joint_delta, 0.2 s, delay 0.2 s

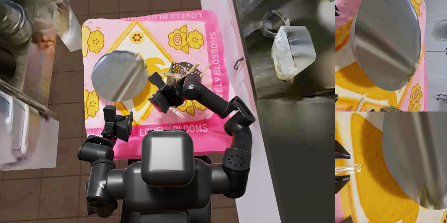R joints -46 -23 53 -101 -94 70 -47, 450 39 83, 39 40 -83, 69 -73 -3, 24. L joints 24 11 12 -161 31 83 8, 365 220 120, 82 -13 -56, -15 -99 1, 105. Camera -4 -8 1244, 29 0 -96, -5 -100 -1

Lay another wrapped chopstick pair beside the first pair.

R503497498497500500497501
